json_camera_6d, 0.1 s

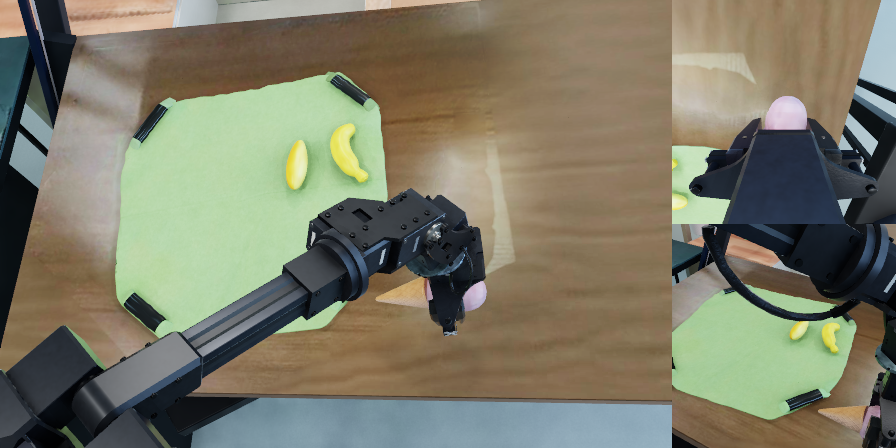R 99 59 703, 20 41 89, 4 90 -43, 42. Camera 730, -21 -41 -89
{"arm": {"position": [0.099, 0.059, 0.703], "rotation": [0.978, -0.127, -0.166, 0.044, 0.901, -0.431], "gripper": 0.042}}

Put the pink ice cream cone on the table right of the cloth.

{"arm": {"position": [0.118, 0.071, 0.706], "rotation": [0.980, -0.063, -0.189, -0.023, 0.907, -0.421], "gripper": 0.032}}
